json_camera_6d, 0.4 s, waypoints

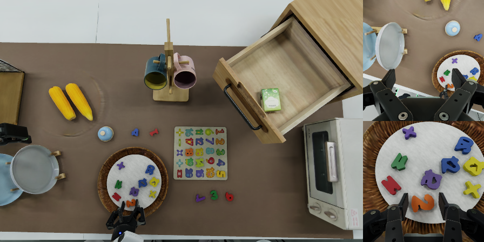R -203 328 780, -6 -45 89, 99 -12 0, 52. L -432 64 500, -1 24 97, 94 -33 9, 87. Camera 859, 0 -15 -99
{"right": {"position": [-0.203, 0.328, 0.780], "rotation": [-0.110, -0.885, -0.453, 0.992, -0.125, 0.003], "gripper": 0.052}, "left": {"position": [-0.432, 0.064, 0.500], "rotation": [-0.346, -0.910, 0.227, 0.938, -0.334, 0.089], "gripper": 0.087}}

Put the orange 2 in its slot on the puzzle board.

{"right": {"position": [-0.204, 0.331, 0.783], "rotation": [-0.100, -0.888, -0.448, 0.993, -0.120, 0.017], "gripper": 0.052}, "left": {"position": [-0.432, 0.064, 0.500], "rotation": [-0.346, -0.910, 0.227, 0.938, -0.334, 0.089], "gripper": 0.088}}
